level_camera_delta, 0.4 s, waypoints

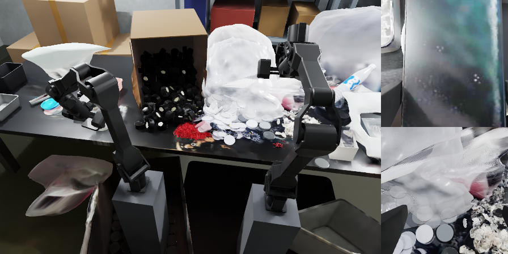R 327 443 798, 13 66 74, 99 -2 -15, 86. L -400 660 789, 16 90 41, 92 1 -39, 86. Camera 714, 0 65 76, 100 0 0

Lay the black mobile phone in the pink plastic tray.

L500500500500500500452
